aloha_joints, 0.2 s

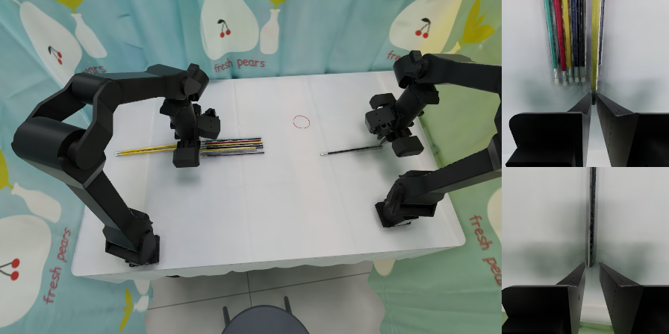R joints -11 82 45 -55 0 -101, 204 -351 43, -3 0 -100, 100 1 -3, 15. L joints -27 101 62 -54 -1 68, 257 183 31, -4 3 -100, -100 8 4, 4. Camera -125 73 634, 45 -7 -89, -15 -99 0
[-0.470, 1.763, 1.082, -0.935, -0.009, 1.178, 0.05, -0.189, 1.426, 0.787, -0.960, 0.007, -1.767, 0.18]

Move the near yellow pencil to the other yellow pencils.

[-0.470, 1.747, 1.100, -0.967, -0.009, 1.178, 0.02, -0.189, 1.426, 0.787, -0.960, 0.007, -1.767, 0.19]
